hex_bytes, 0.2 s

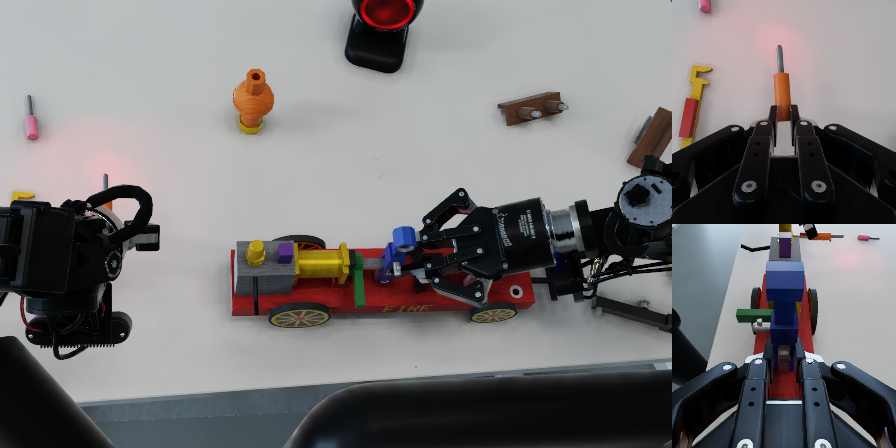R 205 784 329, -86 50 -7, -9 -1 100, 20. L -126 819 360, -2 86 50, 100 -1 5, 15. Camera 883, 15 89 42, 99 -16 0

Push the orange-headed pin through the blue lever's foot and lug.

800800800800800800FFF9967F97277E591181CFFF
